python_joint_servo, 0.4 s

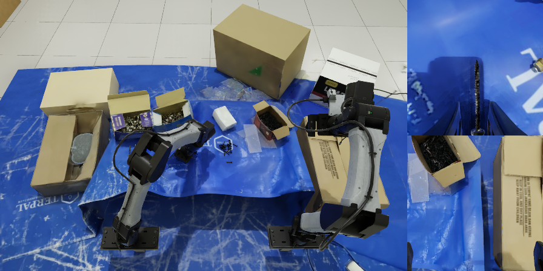R joints -14 78 99 -83 -6 -11, 282 -360 304, 48 -1 -88, -3 -100 -1, 98. L joints -37 126 91 -66 -25 -102, 334 143 13, 12 45 -89, 89 -45 -10, 23. Camera -185 32 988, 54 0 -84, 0 -100 -1
right.servo_j([-0.238, 1.358, 1.731, -1.450, -0.110, -0.187])
right.gripper.move(0.098)
left.servo_j([-0.653, 2.195, 1.587, -1.154, -0.443, -1.783])
left.gripper.move(0.023)

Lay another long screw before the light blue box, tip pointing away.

left.servo_j([-0.655, 2.237, 1.595, -1.154, -0.472, -1.781])
left.gripper.move(0.024)
